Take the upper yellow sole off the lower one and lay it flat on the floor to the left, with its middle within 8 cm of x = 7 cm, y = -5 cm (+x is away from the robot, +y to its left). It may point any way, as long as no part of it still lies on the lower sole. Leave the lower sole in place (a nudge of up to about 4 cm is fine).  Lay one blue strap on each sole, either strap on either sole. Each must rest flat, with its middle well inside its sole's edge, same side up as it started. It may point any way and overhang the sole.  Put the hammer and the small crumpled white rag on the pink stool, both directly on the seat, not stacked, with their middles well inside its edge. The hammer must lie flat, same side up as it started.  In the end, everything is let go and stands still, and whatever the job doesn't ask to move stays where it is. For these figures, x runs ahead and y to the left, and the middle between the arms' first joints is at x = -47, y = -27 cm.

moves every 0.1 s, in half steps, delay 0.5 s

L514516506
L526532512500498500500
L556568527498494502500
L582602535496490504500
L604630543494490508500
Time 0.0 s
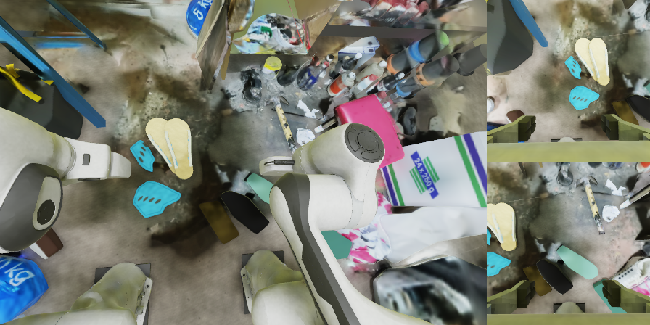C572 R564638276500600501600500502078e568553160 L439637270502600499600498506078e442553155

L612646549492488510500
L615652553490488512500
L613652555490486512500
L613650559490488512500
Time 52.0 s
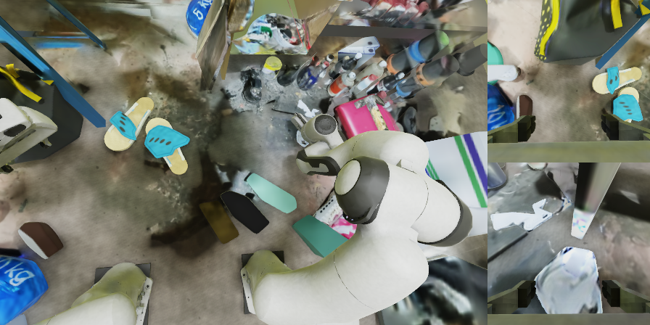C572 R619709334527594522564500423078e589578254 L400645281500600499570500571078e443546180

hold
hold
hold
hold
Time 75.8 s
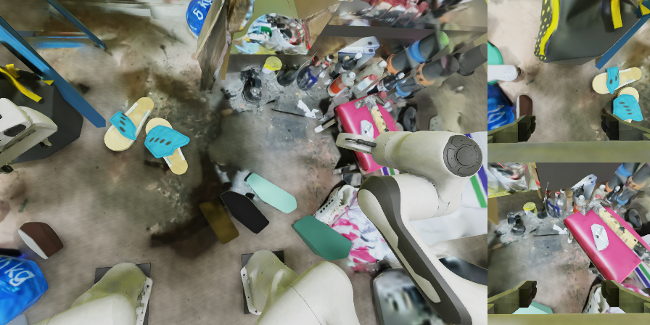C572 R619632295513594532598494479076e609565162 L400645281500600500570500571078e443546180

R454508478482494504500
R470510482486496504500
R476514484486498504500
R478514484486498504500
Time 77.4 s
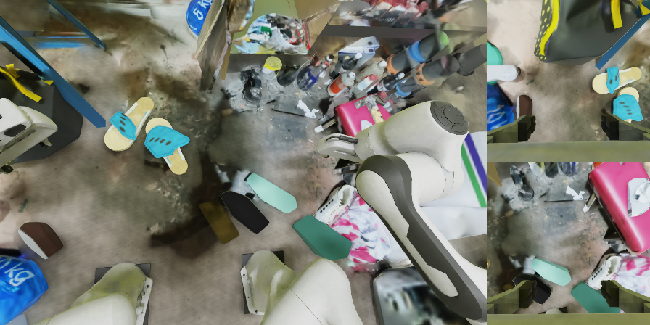C572 R602633287500600500599500483076e610564168 L400645281500600500570500571078e443546180

hold
hold
hold
hold
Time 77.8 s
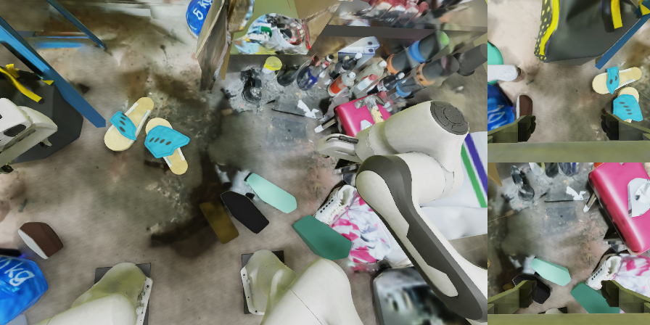C572 R602633287500600500599500483076e610564168 L400645281500600500570500571078e443546180

hold
hold
hold
hold
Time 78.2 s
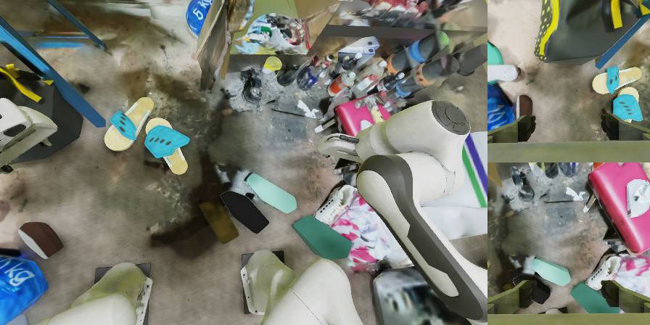C572 R603633287500600500599500483076e610564168 L400645281500600500570500571078e443546180

hold
hold
hold
hold
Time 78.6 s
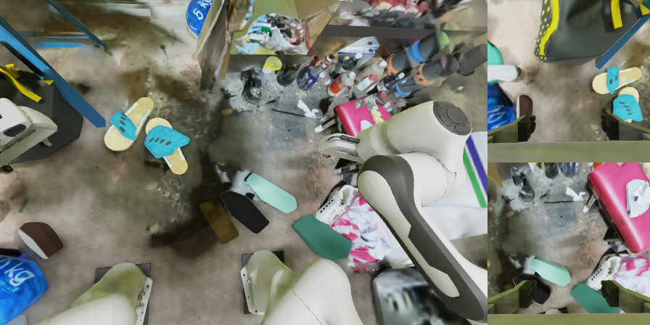C572 R603633287500600501599500483076e610564168 L400645281500600500570500571078e443546180

done
